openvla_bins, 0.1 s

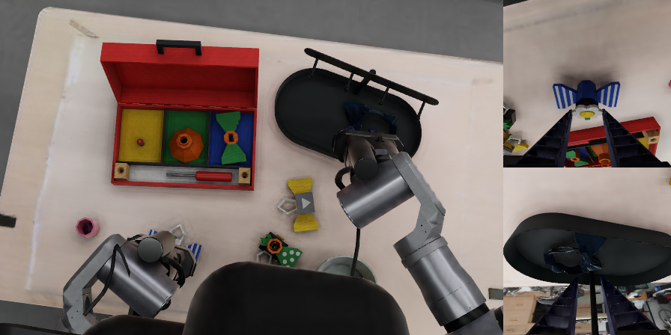R 206 -68 1188, 5 -29 96, -99 -11 2, 33. L -151 150 1150, 4 4 100, -96 -29 5, 43. Camera 1222, 0 -18 -98

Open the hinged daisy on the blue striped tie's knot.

128 128 128 128 128 128 85 128 127 127 114 124 130 93
